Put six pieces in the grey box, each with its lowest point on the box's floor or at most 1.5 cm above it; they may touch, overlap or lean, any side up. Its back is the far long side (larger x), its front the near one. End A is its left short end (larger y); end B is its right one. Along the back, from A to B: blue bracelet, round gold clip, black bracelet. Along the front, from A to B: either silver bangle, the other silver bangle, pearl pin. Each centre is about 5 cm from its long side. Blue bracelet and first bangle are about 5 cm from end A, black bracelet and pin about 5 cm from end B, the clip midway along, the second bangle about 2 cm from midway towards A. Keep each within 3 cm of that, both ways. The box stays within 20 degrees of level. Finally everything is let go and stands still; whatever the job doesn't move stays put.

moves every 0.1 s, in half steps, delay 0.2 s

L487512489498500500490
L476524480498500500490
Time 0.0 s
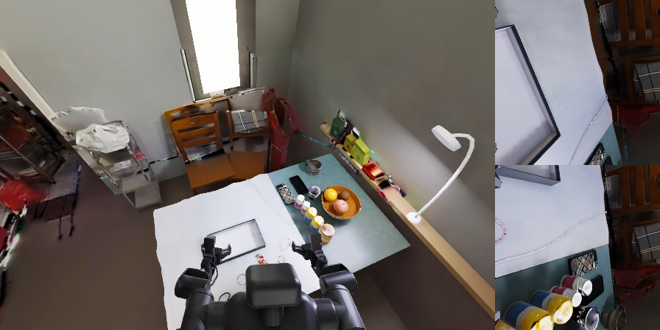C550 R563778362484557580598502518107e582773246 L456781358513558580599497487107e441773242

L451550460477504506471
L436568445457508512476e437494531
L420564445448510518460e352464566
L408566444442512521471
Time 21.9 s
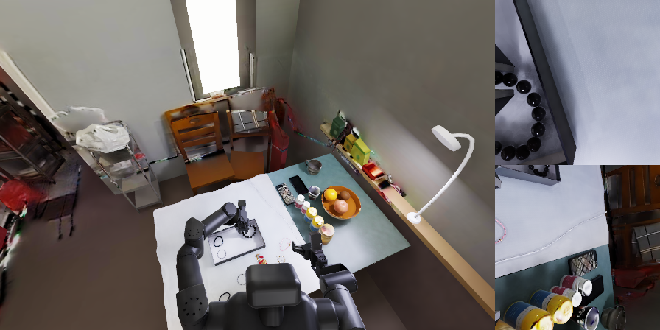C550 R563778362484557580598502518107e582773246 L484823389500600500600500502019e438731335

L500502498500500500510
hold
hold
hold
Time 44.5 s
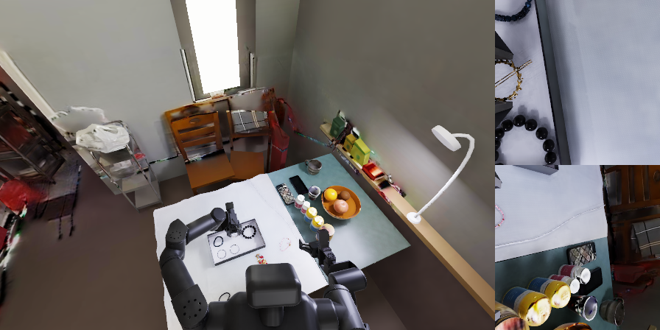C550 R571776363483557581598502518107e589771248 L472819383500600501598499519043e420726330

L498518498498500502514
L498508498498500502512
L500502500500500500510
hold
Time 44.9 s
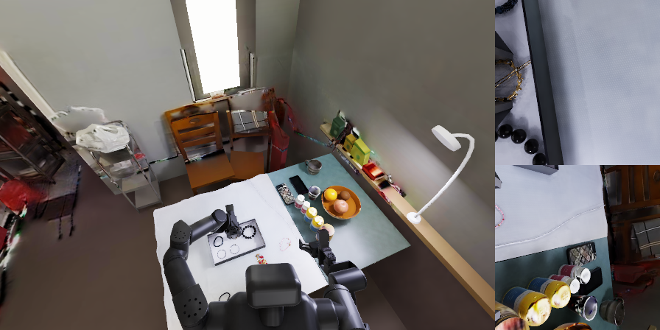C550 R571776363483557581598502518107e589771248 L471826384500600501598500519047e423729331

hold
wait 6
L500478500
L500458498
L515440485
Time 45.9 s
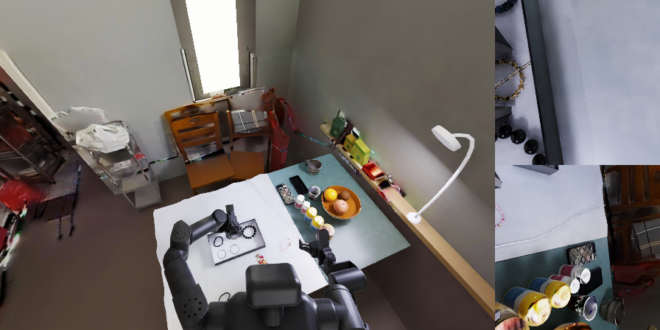C550 R571776363483557581598502518107e589771248 L471826383499600500598500518053e422728330

L529436466
L553450436500516498493
L567464415500530498493
L579480398500544500486e499516492
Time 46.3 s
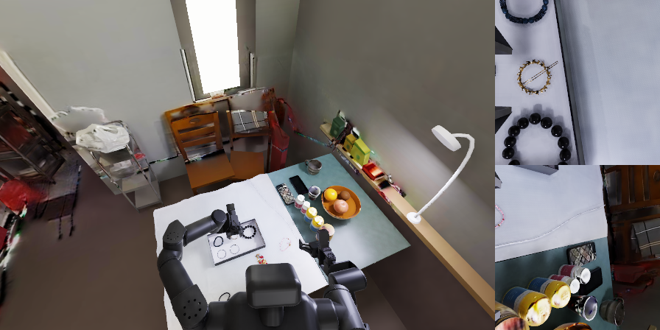C550 R571776363483557581598502518107e589771248 L474815378499600500598501517052e417725329

L579492392500550500490e510524497
L588500385498552498485
L584500385498554500490
L582504382498554500491
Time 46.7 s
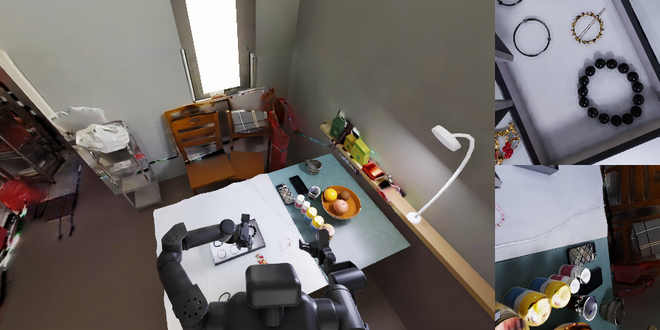C550 R571776363483557581598502518107e589771248 L490812358499600501599501487037e418727328

L582508386498554500495
L575516394498550500500
L566522403500544500500
L551526420500528502500
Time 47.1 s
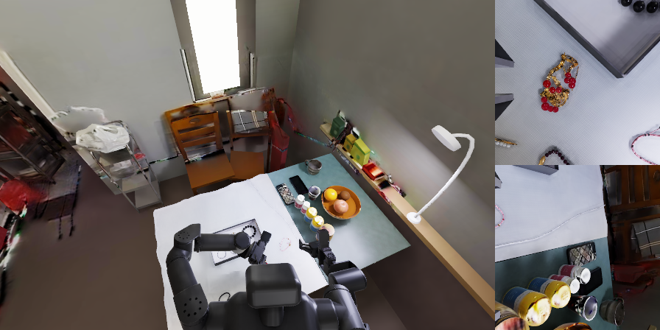C550 R571776363483557581598502518107e589771248 L506813336500600501587500451027e427732331

L544526433498514502500
L530520456
L519514469
L507508487e512494505
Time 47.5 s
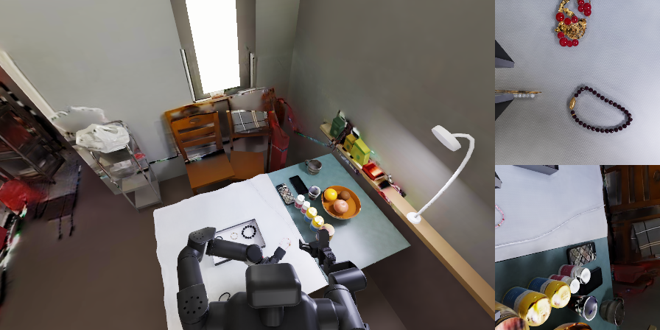C550 R571776363483557581598502518107e589771248 L517817321500600500578500437026e438737333

L502504494e507488507
hold
hold
hold
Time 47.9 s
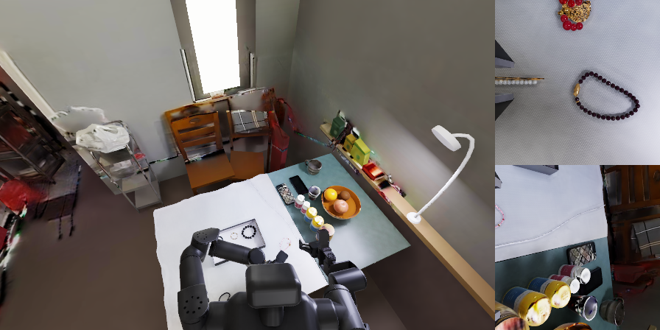C550 R571776363483557581598502518107e589771248 L518819318500600500578501437026e440738333

hold
L498514500
L498526500
L496534500
L498532498
L498524498
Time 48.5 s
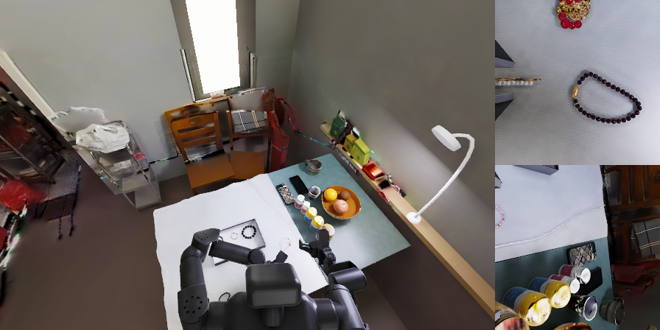C550 R571776363483557581598502518107e589771248 L518822318500600500578501437026e441738333

L500518498
L500510498500500500474
L498504498500500500474
L498502500500500500485
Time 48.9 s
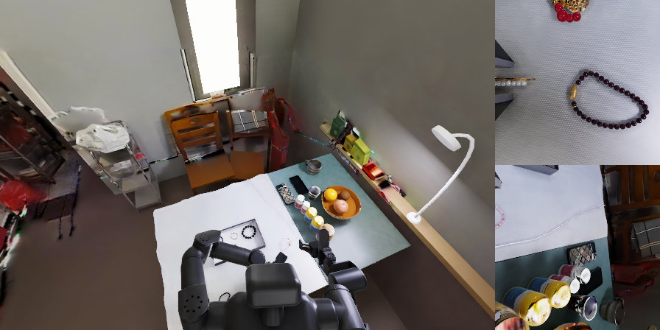C550 R571776363483557581598502518107e589771248 L518826318500600500578501437021e442740332

L498502500500500500493
L500500500500500500493
L498500500500500500493
L498486500
L498470500
L499444516
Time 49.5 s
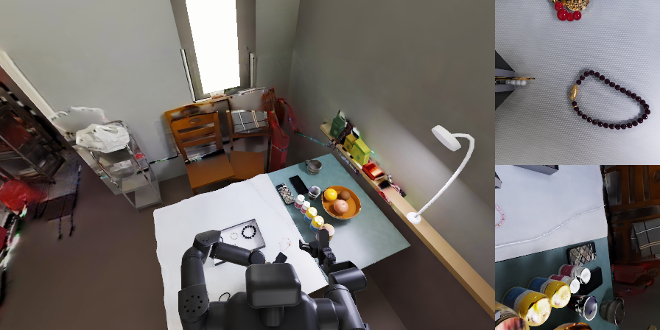C550 R571776363483557581598502518107e589771248 L518826318500600500578500437008e441740332

L496430528
L495440540
L493456540
L494478526e495468512
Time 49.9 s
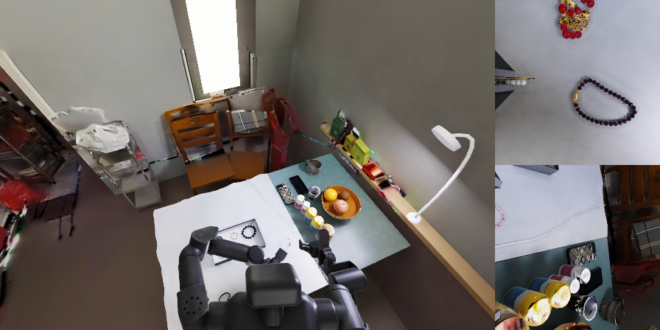C550 R571776363484557581598502518107e589771248 L517816321499600500578500437008e439735334

L499492514e499480508
hold
hold
hold
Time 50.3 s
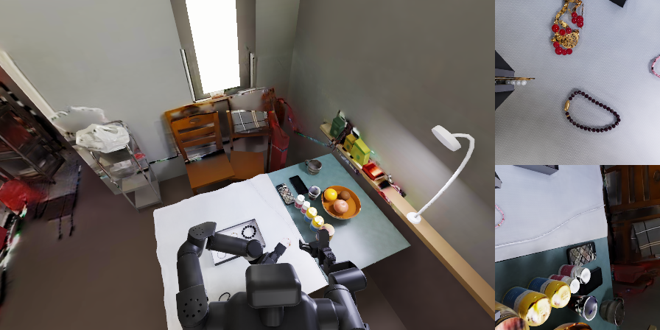C550 R571776363484557581598502518107e589771248 L516812325500600500578500437008e438730336

L495490514
L492478527
L485466559502492500493
L479460579502486498493
L471466604502480498493
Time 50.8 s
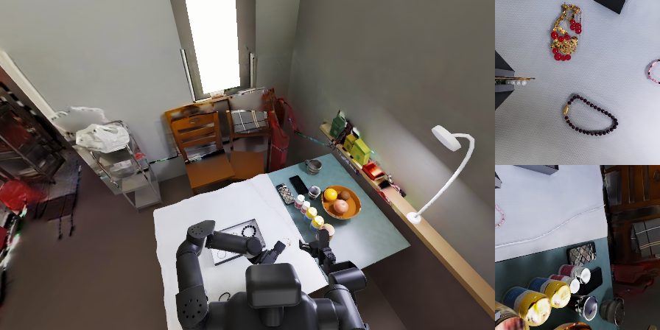C550 R571776363484557581598502518107e589771248 L515809328499600500578500437008e437727336

L468474618502476500493
L466484626502474500493
L466490624502474500493
L469498610502476500493
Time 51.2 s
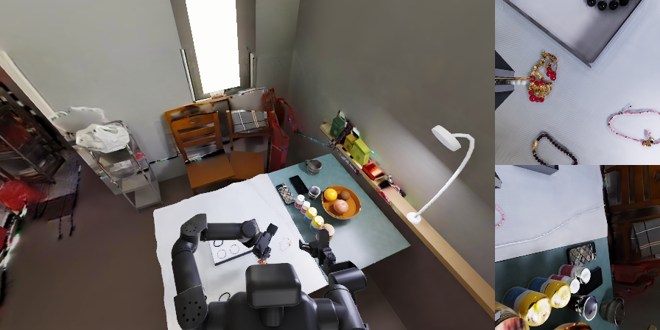C550 R571776363484557581598502518107e589771248 L509804348500600500586500448008e434721337

L474502598502480500493
L480522571502484500493
L486538553502486500493
L494564522498492500493
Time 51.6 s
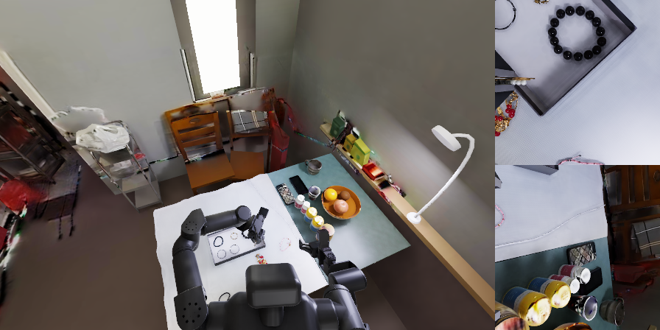C550 R571776363484557581598502518107e589771248 L503804369500600500593500462008e436719338

L496580504e523554490
L497578494e519554488
L503568492
L504544498
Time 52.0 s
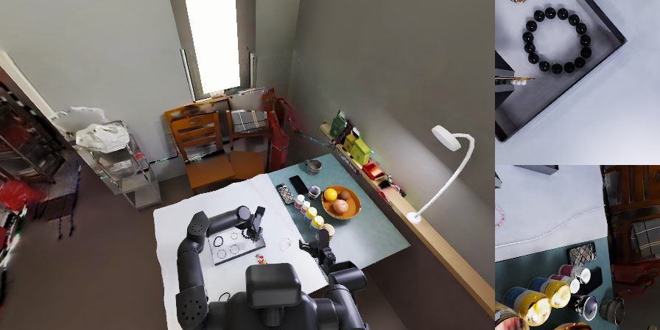C550 R571776363484557581598502518107e589771248 L502816374499600501594501467008e440725338

L500532498
L498516500500500500514
L498508498500500500512
L498502498500500500509
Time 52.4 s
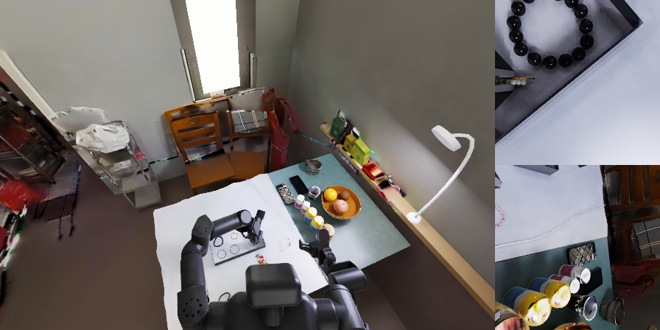C550 R571776363484557581598502518107e589771248 L502824374500600500594500467008e443730337

hold
hold
hold
hold
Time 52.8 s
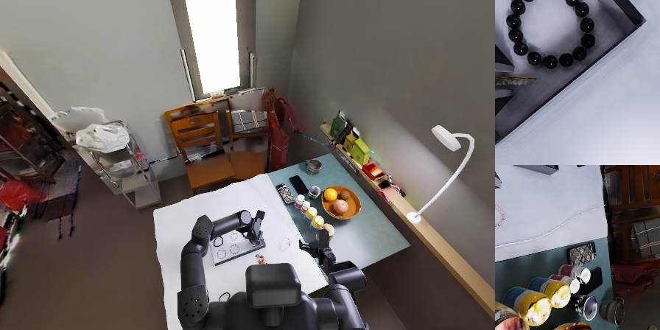C550 R571776363484557581598502518107e589771248 L502825373500600500594500467018e443730337

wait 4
L500482502
L500462500
L488432495
L475416488
L453414480510496497523
L440418471516496495523e383482458
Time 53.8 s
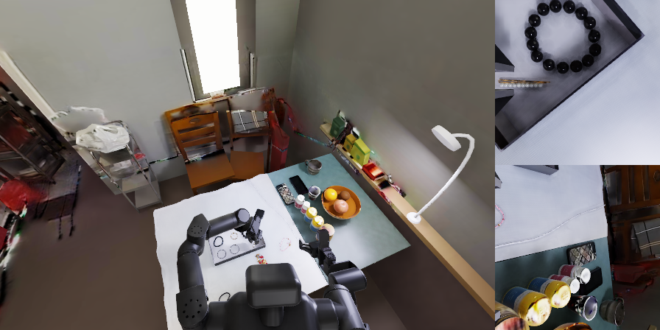C550 R571776363484557581598502518107e589771248 L500816372499600500594500467018e436727336

L418438453521494494539e365494431
L408454446525492492527
L395470437523492492540
L395476437523494492528
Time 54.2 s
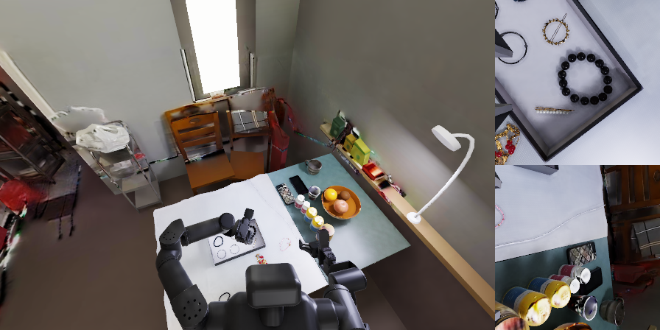C550 R571776363484557581598502518107e589771248 L485802366502599513596502472054e413722326

L393480437525492492536
L395480435525492492523e410474346
L393480435523492494514
L393480435523490494500
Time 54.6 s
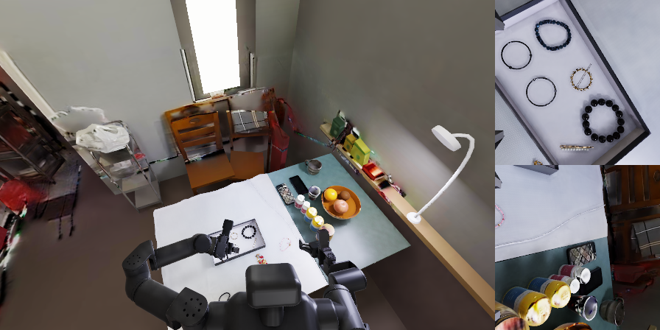C550 R571776363484557581598502518107e589771248 L463797354506595532597502477097e390718301

L402484442520492496500
L412488443514494495500
L430492454506496497500
L439494461
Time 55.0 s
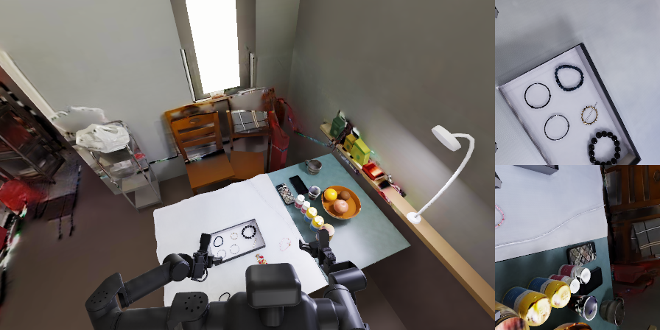C550 R571776363484557581598502518107e589771248 L442793344508587548598501482106e380707270

L460496475
L471498484
L489500491
L496500496e500488500
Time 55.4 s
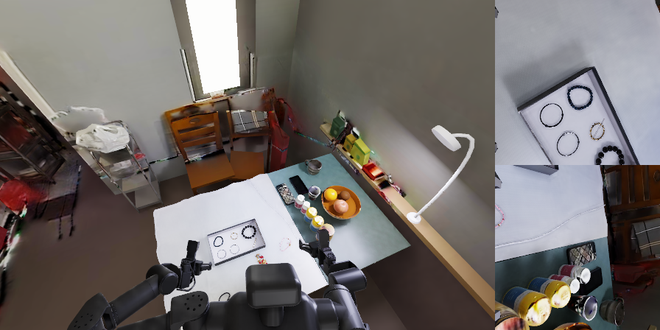C550 R571776363484557581598502518107e589771248 L432791337508586550599500484106e381699255

Le500490504
hold
hold
hold
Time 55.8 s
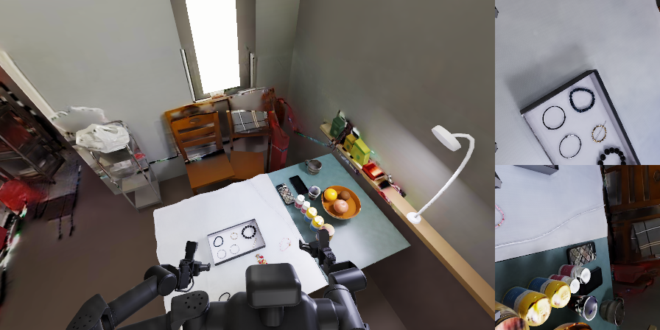C550 R571776363484557581598502518107e589771248 L430791337508587549599501484106e381697254

hold
hold
hold
hold
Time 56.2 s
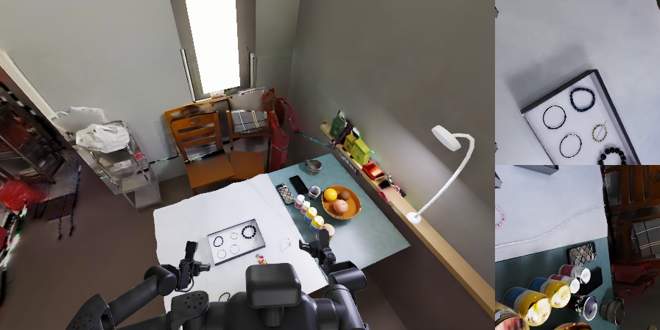C550 R571776363484557581598502518107e589771248 L430791336508587549599500484106e381697254

hold
hold
hold
hold
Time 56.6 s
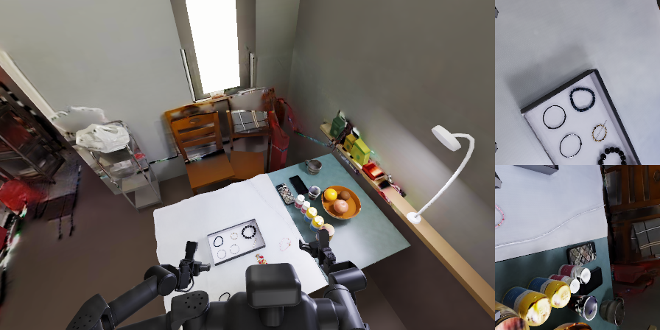C550 R571776363484557581598502518107e589771248 L431791336508587549599500484106e381697255

hold
hold
hold
hold
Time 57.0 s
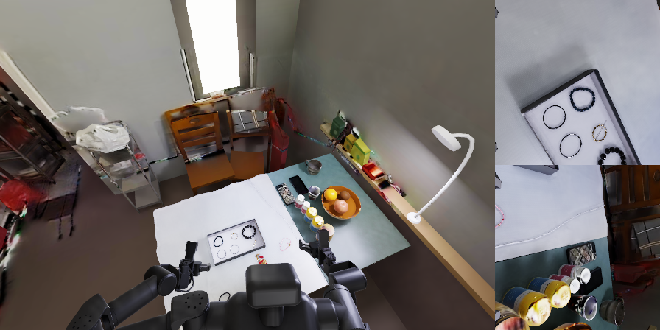C550 R571776363484557581598502518107e589771248 L431791336508587549599500484106e381697255

done
